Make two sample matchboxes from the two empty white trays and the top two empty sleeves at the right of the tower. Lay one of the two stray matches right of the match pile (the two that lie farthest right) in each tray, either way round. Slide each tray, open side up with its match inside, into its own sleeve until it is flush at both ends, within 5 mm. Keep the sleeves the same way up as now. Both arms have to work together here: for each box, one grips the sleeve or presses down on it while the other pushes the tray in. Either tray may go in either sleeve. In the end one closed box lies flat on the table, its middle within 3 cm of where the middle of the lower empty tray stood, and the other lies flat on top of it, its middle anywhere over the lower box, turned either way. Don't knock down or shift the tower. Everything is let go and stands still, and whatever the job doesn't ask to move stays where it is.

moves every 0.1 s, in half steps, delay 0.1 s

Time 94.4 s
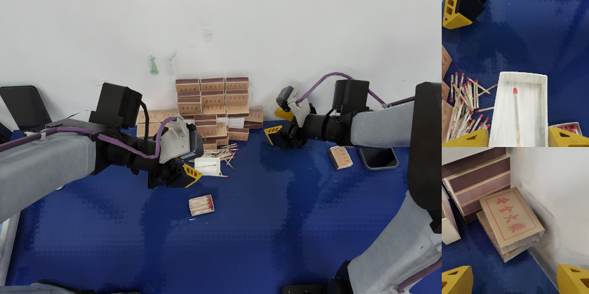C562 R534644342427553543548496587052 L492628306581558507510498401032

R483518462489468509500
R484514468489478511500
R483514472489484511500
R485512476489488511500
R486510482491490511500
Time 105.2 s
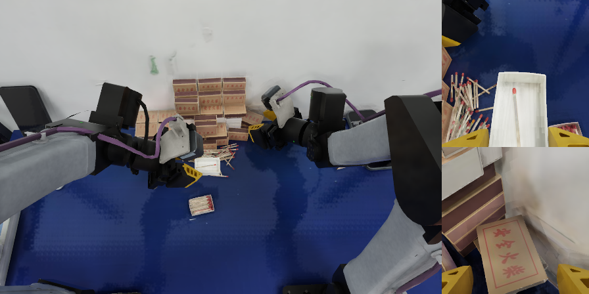C562 R526645344436552557567501574051 L492628306581558507510498401032

R502498500500500500487
R500498500500500500487
R500498500500500500487
R500498500500500500487
R500498500500500500494
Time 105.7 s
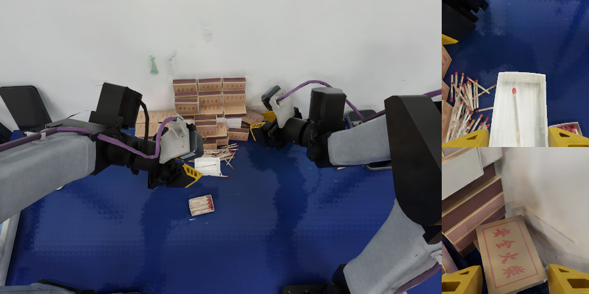C562 R526645344436552557567501574039 L492628306581558507510498401032

R500500500500500500494
R515492496500500500494
R527484491500498502504
R531478466501490504500 L506506503499490496500
R533474444501484506500 L513514506495482491500
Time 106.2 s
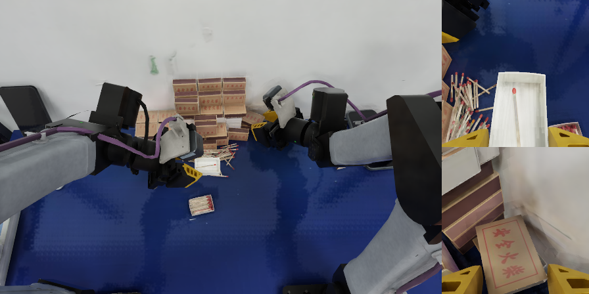C562 R529644344436552557568502574039 L492629306581558507511497401032

R517472415505474511500 L519520510496474487500
R500480393502466512500 L525514523500470484500
R488486386502464514500 L530506532505468480500
R480486385502464516500 L533500539508470481500
R478486390502466516500 L531496540508472483500
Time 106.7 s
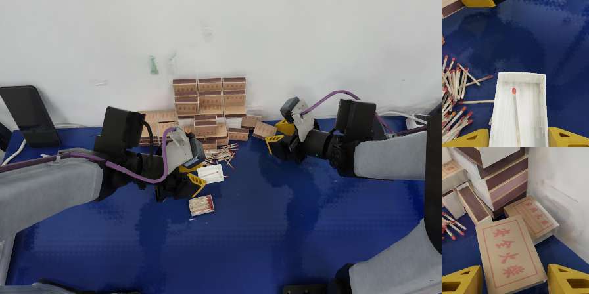C562 R533641332428548550559504581039 L494636304583554514525486404032

R476488400502468514500 L529492540510476487500
R479488415502472512500 L526490536511478489500
R483492431500478512500 L520488531511484491500
R486492438500482512500 L521490527511488493500
R487494442499484510500 L523488525513490496500
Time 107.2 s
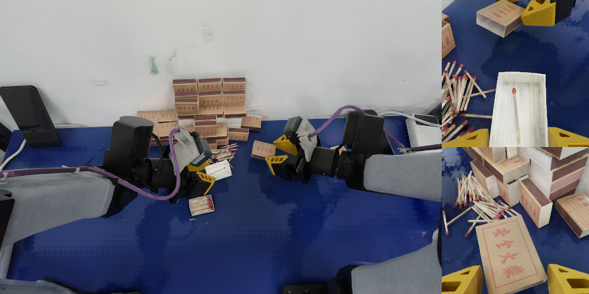C562 R531639319420544540547505588039 L498637307584549522535482408032

R487494444499486510500 L526490519513492496500
R488492448499488510500 L522490517512494498500
R488494450499488510500 L518492518510494497500
R490494452499490510500 L518490518510494497500
R488494454499490510500 L520490517512494498500
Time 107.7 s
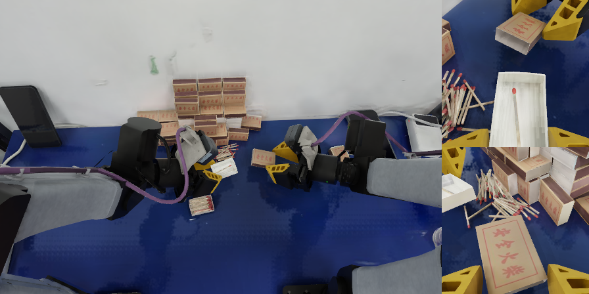C562 R530639314417542536542505591039 L502638307584549524537482409032

R489494456499490510500 L520488517512496498500
R491494463499492510500 L514488518512496498500
R492494467497494510500 L510488519512496498500
R492492471497496510500 L508486519512496498500
R491494473497496510500 L508486519514496498500
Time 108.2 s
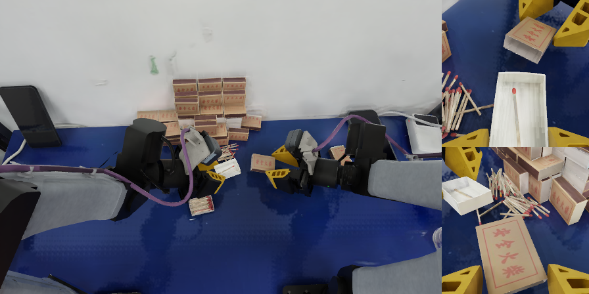C562 R530639312415541534539505592039 L503638307584549524537481409032

R493494475497496508500 L508484517514496498500
R493494475497496508500 L508486517514496498500
R495494479497498508500 L506488513510498497500
R496496485 L505492511508498499500
R497498494 L501496504
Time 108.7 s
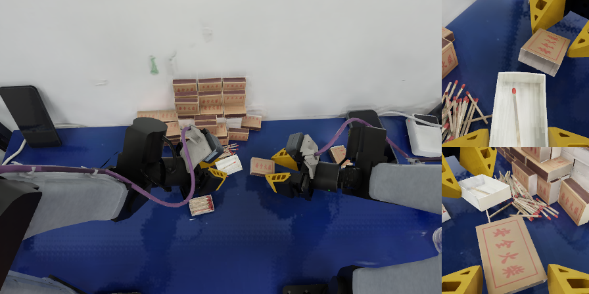C562 R529638309414539533538507592039 L504637309584547527538485409032

hold
hold
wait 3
L507500493498504500500
L512498487
L516498486500506500500
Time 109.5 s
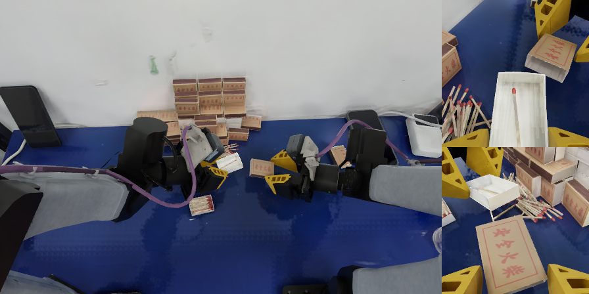C562 R529638308413538532538508592039 L505637309584546528538487408032

L515500490500506500500
L514500498
L514502502500504500500
L516504504498504500500
L513498508
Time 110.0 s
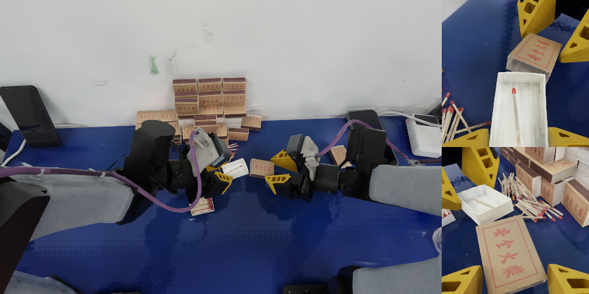C562 R529638308413538532538508592039 L507638307585547524535486407032

L511492511
L510486515
L510484515
L508486515
L510484515
L508488513
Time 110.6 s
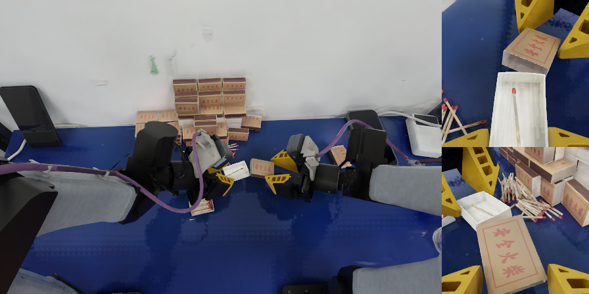C562 R529638308413538532538508592039 L508639306585548523534485407032

L507488511
L505490505
L501500496
L499504494
L499504494
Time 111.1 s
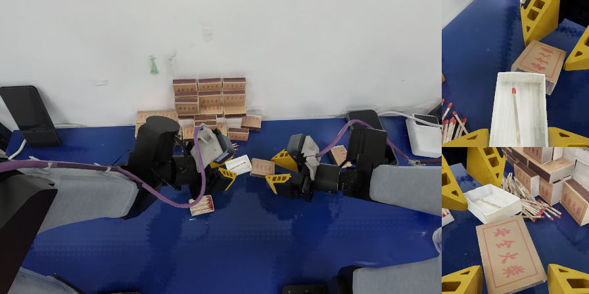C562 R529638309413538533538508592039 L509637309585546524534486407032

L499504494
L499504494
L499504494
L499504494
L499504494
L497504494
L499504494
L499508494
L499512496500502502500
L499516496
L498518498
R500498500501498494500 L499510496505502507500
R500496500499498490500 L501504494507502511500
R500494500500498484500 L499500490506502517500
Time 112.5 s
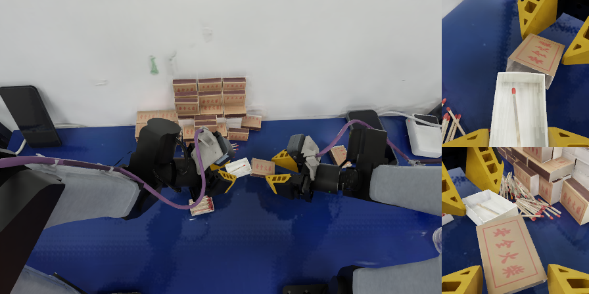C562 R529638308414539533539509592039 L509638308585547523533486407032

R499490504503498480500 L497496492505500521500
R499486508504496482500 L497490490505500521500
R500484512506496485500 L499488492506502519500
R502484514506496485500 L499486492506502517504
R502484514506496485500 L499486492504504517500
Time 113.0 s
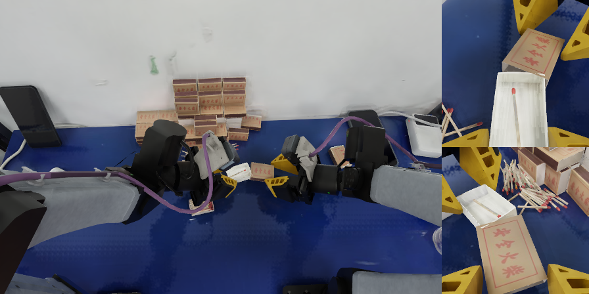C562 R529638307417547530539509592039 L509638305581554523534490406031

R502484518508494487500 L499486496504506515500
R503486521509494489500 L500486500505508511500
R503488521509494491500 L500488500505510509500
R504488519509492491500 L500488500505512509500
R503490521509490493500 L502490502503516506500
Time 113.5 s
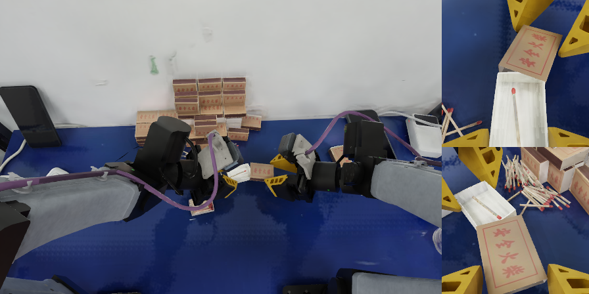C562 R528637307419551528537508593039 L509638305579558522532493405031

R501490520509488495500 L503490504501520504500
R500494518506486497500 L506494503500524502500
R500496516506484497500 L508498499498528500500
R498496516506484499500 L510498499496528499500
R498494512506484501500 L512496500496526499500
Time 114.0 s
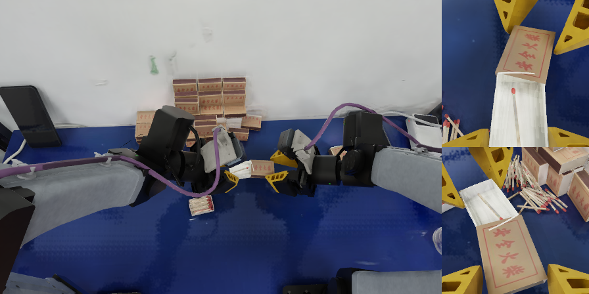C562 R529637309419553524532505595039 L510637307579559516523496403031

R497494510506486501500 L512496498496524498500
R497492508506490501500 L510494497496520498500
R497492508504492502500 L508494497496516498500
R497492510504492502500 L508494499496512498500
R497492510504492502500 L508494501498510498500
